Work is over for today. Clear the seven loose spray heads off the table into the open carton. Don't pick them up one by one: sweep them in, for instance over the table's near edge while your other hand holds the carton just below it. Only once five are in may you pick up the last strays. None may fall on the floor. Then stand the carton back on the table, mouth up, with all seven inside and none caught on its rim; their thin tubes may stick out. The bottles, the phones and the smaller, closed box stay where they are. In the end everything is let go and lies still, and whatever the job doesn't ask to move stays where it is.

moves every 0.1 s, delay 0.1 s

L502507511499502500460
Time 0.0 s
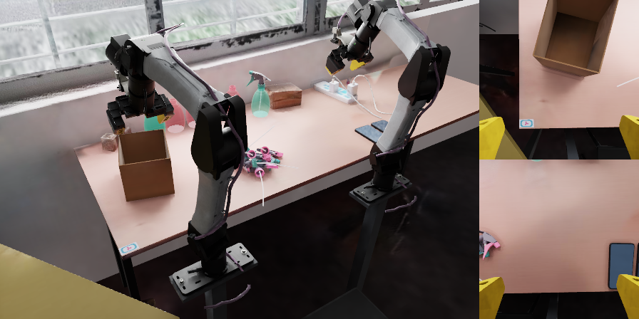C533 R587610556475588541585500552095 L437611462477589540586499552095

L504515522498505499460
L505522533497506499474
L503527538496506499495
L501524536497504500500
L500522536497504500500
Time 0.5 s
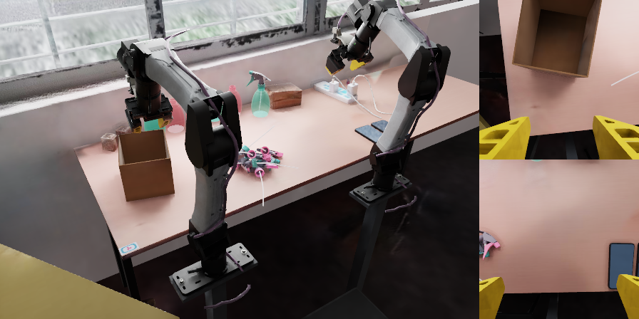C533 R587610556475588541585500552095 L441618471484591538590498543051

L500521537498504500500
L500521535498504500500
L501521537498505501500
L501521537498505501500
L501519536498505501500
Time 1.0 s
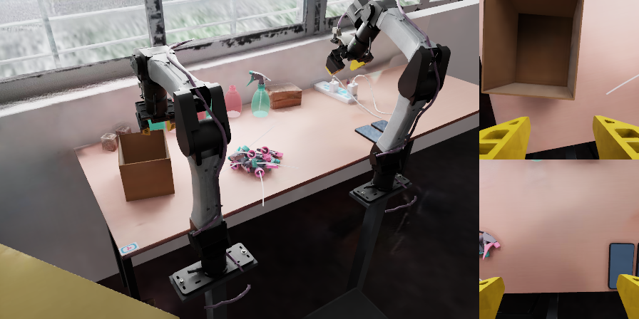C533 R587610556475588541585500552095 L444628484489593534594498535051

L499519535499504501500
L497516532501503501500
L497514528502502502500
L497512525502502502500
L498507519
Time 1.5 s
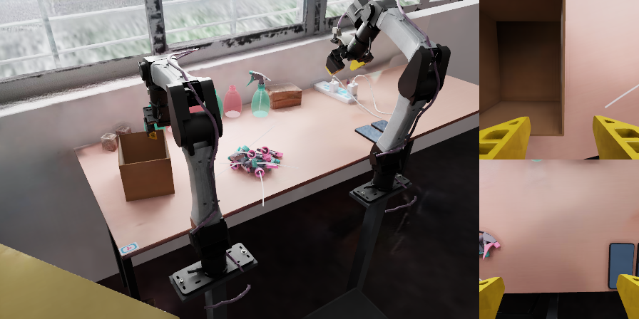C533 R587610556475588541585500552095 L445637495493595530596498528051

L497508515
L496508512
L496509510
L497512508
L498515506
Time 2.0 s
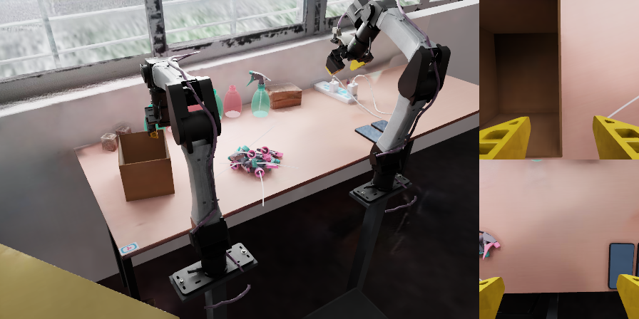C533 R587610556475588541585500552095 L445639499492594533596499527051

L498515506498499500500
L498515506
L499512506
L499509504
L499507502
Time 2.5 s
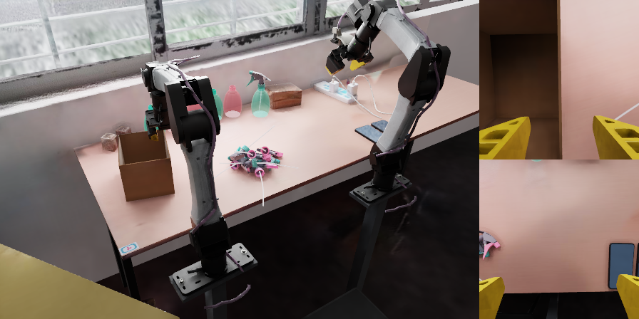C533 R587610556475588541585500552095 L444643501492594532596499527051

L499507501
L499507501
L499507501
L499507501
L499507501
L499507500
L500506500
L500504500
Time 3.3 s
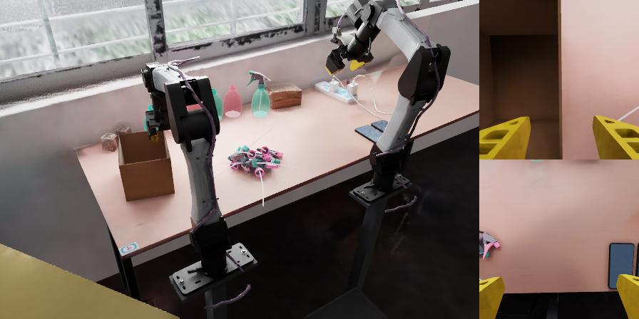C533 R587610556475588541585500552095 L444644501492594532596499527051

hold
hold
L499512503
L498522507500501500500
L497529508
L497528510
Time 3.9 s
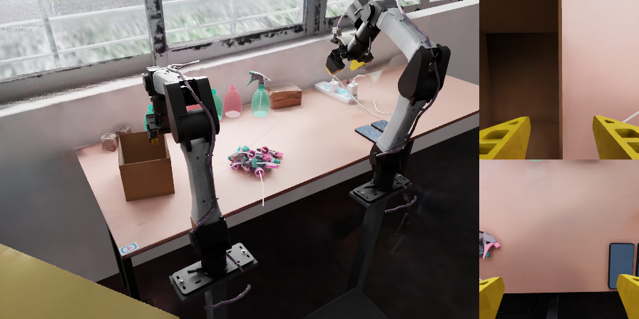C533 R587610556475588541585500552095 L444648502492595531596499527051

L497521511
L496513510
L497510509
L498509507
L498510506
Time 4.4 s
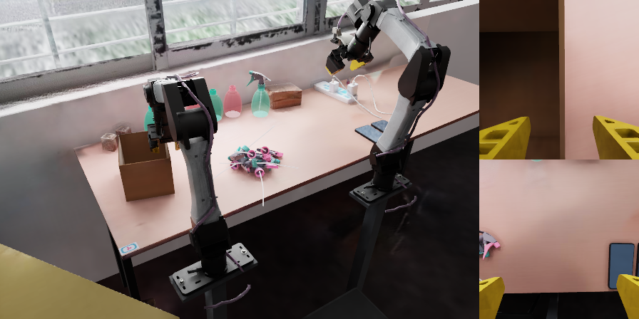C533 R587610556475588541585500552095 L443656504492595531596499527051

L499510505
L499510505
L499509504500502500500
L500507503
L500504502
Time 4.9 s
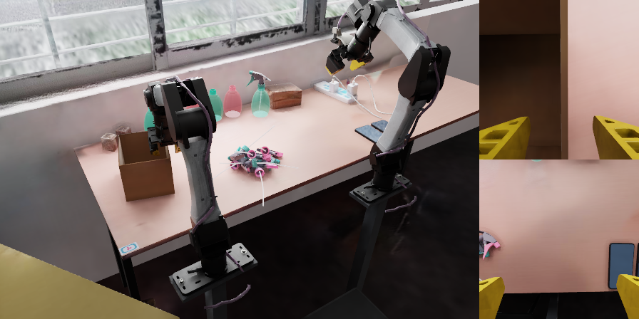C533 R587610556475588541585500552095 L442660506492595531596499527051

L500502501
hold
hold
hold
hold
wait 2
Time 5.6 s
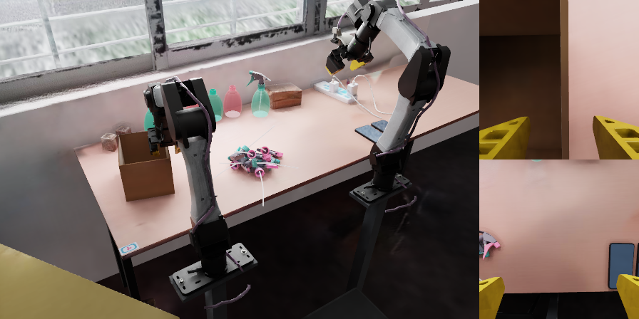C533 R587610556475588541585500552095 L442660506492595531596500526051

L500500500500500500460
L500500500500500500460
L500500500500500500467
L500500500500500500488
hold
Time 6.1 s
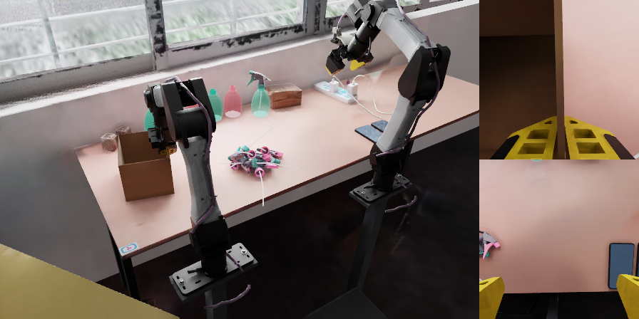C533 R587610556475588541585500552095 L442660506492595531597500526003

hold
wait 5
R500500500500500500476 L503486498
R500500500500500500476 L506471497
R500500500500500500487 L506470497
L508457496
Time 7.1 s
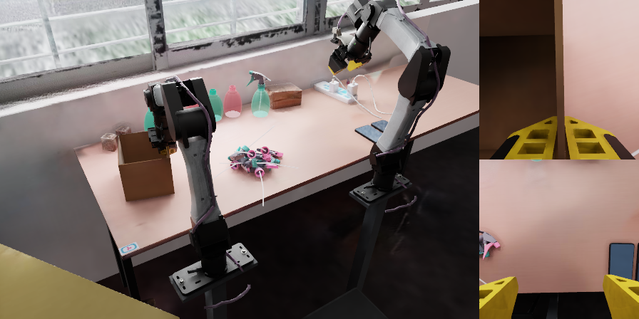C533 R587610556475588541585500552071 L443659505492595530597500526003

L508448496
L510439495503500501497
L515435492504501501497
L521436487504502501497
L526438483503503501497
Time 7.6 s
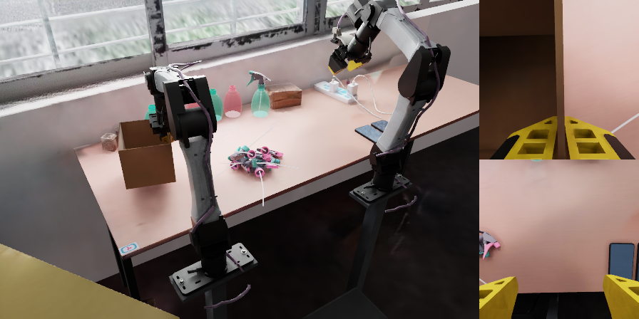C533 R587610556475588541585500552071 L446647505494596529597500523003

L533445479503505501497
L537450478504507501497
L539456476503508501497
L541464475503510501497
L541471475503511501497
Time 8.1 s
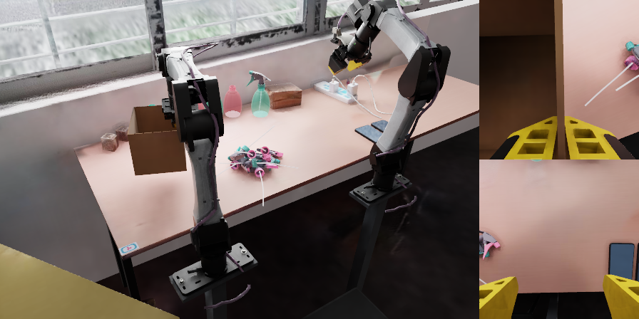C533 R587610556475588541585500552071 L459633500497596529599499513003

L542477475504512500497
L543482474503513500497
L543485475503513500497
L543486476503514501497
L542487477504513501497
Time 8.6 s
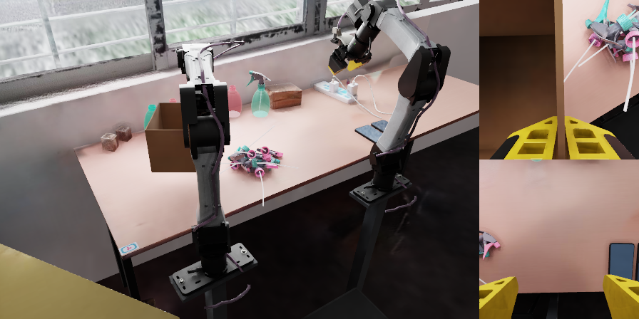C533 R587610556475588541585500552071 L476630492502596529600499495003

L541487477504513500497
L540487477504512500497
L539487477504512500497
L539488477504511500497
L538488477503511500497
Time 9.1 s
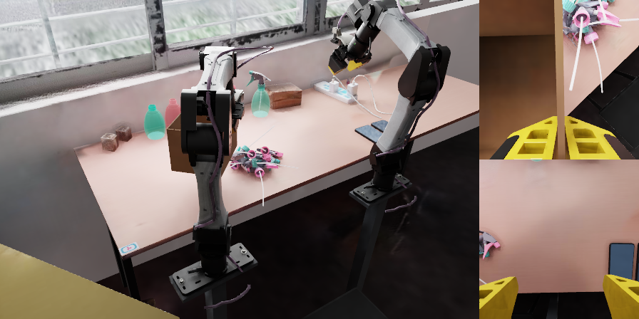C533 R587610556475588541585500552071 L495629484509595528596499474003

R491505500 L538488477503510500497
R483509499 L536489478503510500497
R475513499499500499500 L535490477504509500497
R482508501 L520490483504504500497
R479509504 L520489484504504500497
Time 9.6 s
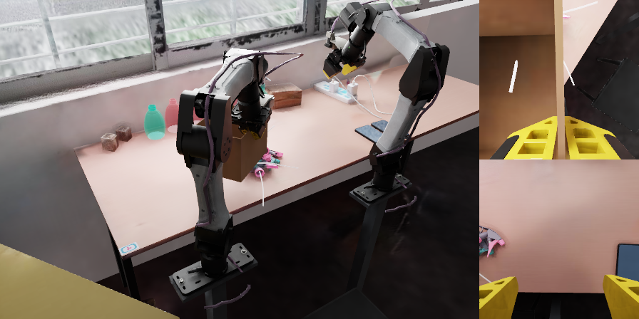C533 R582613554474589538584501555071 L513629476515596525589498454003

R474515505500503500500 L523488485504505500497
R464520504 L531488482504508500497
R461521505500503500500 L537488480504510499497
R462520506501504500500 L536488482504509499497
R462519506501505500500 L535488484504508499497
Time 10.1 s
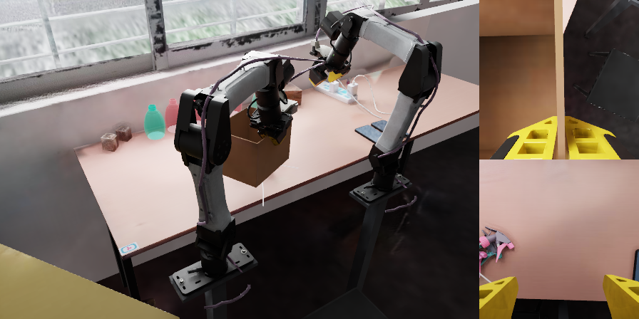C533 R570620553475590535583501556071 L526629468519596522581498441003

R462519507501505500500 L537488487504508499497
R462520507501505500500 L538488489505508499497
R462520506501504500500 L538487489505509498497
R462520505501504500500 L538491489505509498497
R461520504501504500500 L538494490505508497497
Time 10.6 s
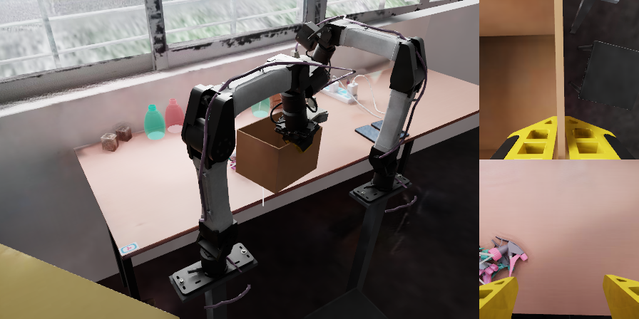C533 R555629553477591534583500555071 L542630460521596517569498427003

R460520504501504500500 L539496491506508497497
R460518505501504501500 L537504493506507496497
R458515506502504501500 L535510496506507496497
R458511507503503502500 L532515497505506495497
R457511506503503502500 L524526499504504497497
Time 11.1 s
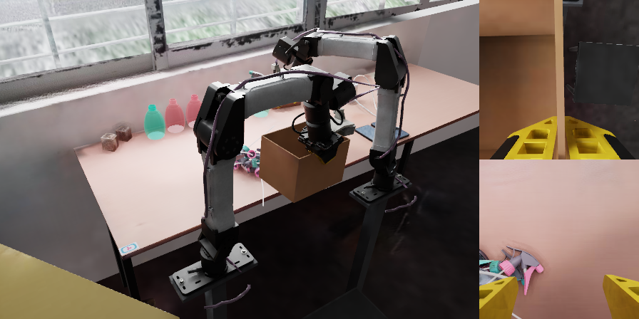C533 R540639552480593531584499555071 L557636453525596514556498417003

R458513505502503502500 L519532501504502497497
R458514504502503501500 L516534502505502496497
R458515504501503501500 L514534505505501495497
R458516503 L513533507506500495497
R459516503 L512533509506499494497
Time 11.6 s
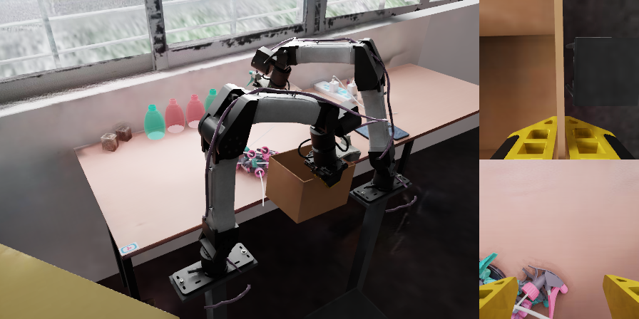C533 R524647552481593530584500554071 L560653450523597512552498415003

R459516503501502500500 L512533509506499494497
R459517502 L511533510506499494497
R460518502 L512533510506499494497
R477514500 L512519510506498494497
R482511500 L512519510505499495497
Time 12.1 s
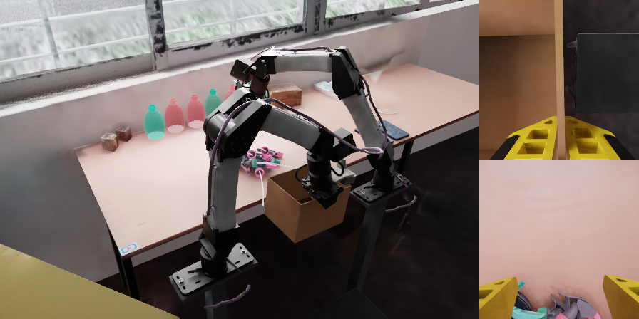C533 R508655552480593530584501554071 L560671450523597512552498415003

R485509500500502498500 L512521510506499494497
R480509501 L510531509505499495497
R487510499500501497500 L507523507504498497497
R495509497500501496500 L508521509504499496497
R501505498500501496500 L511517511506499494497
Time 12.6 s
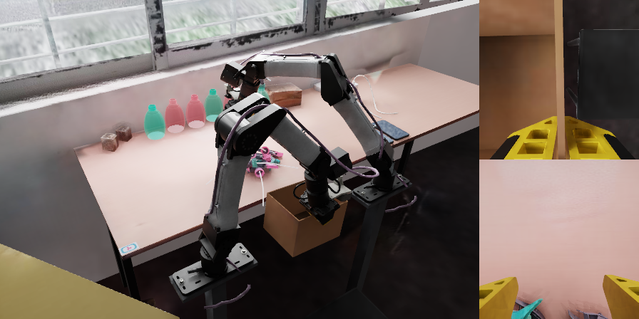C533 R500658552479593529584502554071 L560685450523597512552498415003

R502501500501501497500 L510520511506499495497
L508520509504499496497
R501503501 L508512509504499496497
R501503501 L507505513505499496497
R501503501 L505502514505499496497
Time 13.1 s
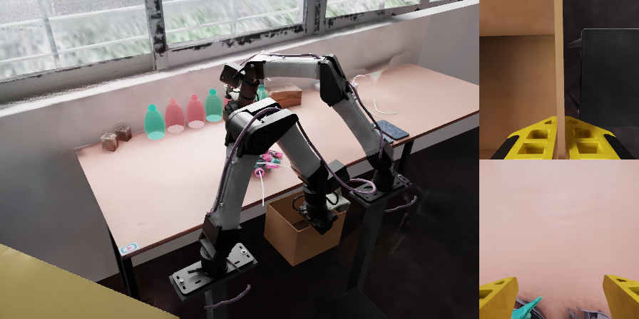C533 R501658552480594529584501554071 L561694450525596513552498415003

R501504501 L503502515504499497497
R501504501 L500502515503499498497
R501503501 L499502514503499498497
R501503501 L499502512503500498497
R501504501 L500502511503500498497
